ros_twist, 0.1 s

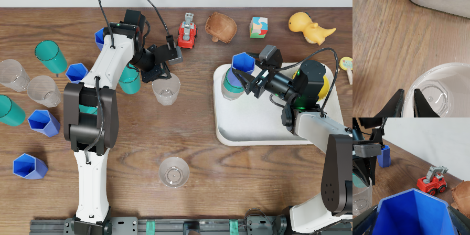R 433 -139 187, 63 75 -17, 77 -64 0, 60. L 451 70 85, -2 -59 -81, -97 -18 15, 10. Camera 35 51 906, 32 -1 -95, -1 -100 1

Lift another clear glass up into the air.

right_twist: {linear: {x: -0.003, y: 0.004, z: 0.002}, angular: {x: 0.02, y: 0.00, z: 0.01}}
right_gripper: {position: 0.049}
left_twist: {linear: {x: -0.003, y: 0.003, z: 0.110}, angular: {x: -0.04, y: -0.01, z: -0.01}}
left_gripper: {position: 0.000}
